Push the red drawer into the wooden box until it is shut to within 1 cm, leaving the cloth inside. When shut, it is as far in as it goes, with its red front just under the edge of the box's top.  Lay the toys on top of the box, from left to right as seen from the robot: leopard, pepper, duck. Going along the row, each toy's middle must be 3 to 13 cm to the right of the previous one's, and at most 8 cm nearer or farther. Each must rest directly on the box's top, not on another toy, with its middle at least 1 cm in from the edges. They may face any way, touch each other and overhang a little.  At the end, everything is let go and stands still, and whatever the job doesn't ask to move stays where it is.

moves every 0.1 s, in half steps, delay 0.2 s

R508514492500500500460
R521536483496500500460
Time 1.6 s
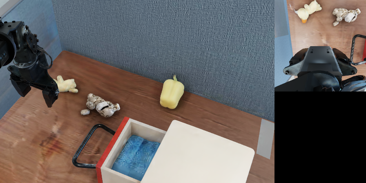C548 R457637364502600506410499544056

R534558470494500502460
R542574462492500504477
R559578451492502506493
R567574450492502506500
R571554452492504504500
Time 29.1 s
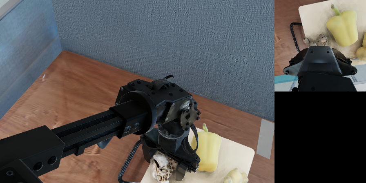C548 R514635326499600501419499559053

R496468502
R488444507
R477426513
R461420522
R444424527
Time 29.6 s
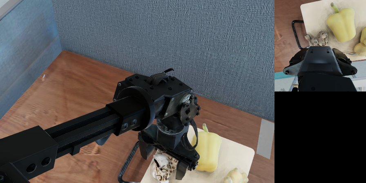C548 R513629325498600500419499559056

R430432532
R426438534
R436454528
R449466523
R471480512
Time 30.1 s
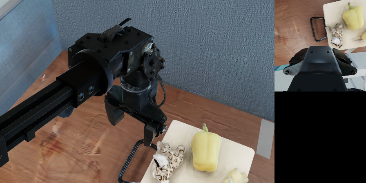C548 R500614330498600500420498560056

R488486505
R496492502
R496492502
R496492502
R496494500
R496494500
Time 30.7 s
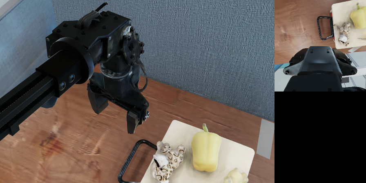C548 R495612333499600501419498559056

R498496500
hold
hold
hold
hold
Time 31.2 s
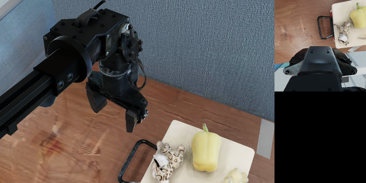C548 R495611333499600501419499558056

hold
hold
hold
hold
hold
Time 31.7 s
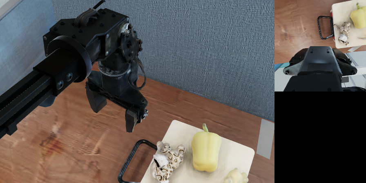C548 R495611333499600501419499558056

hold
hold
hold
hold
hold
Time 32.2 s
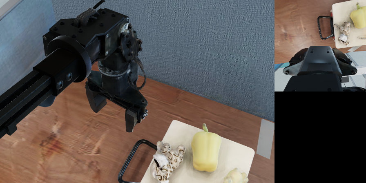C548 R495611333499600501419499558056

done
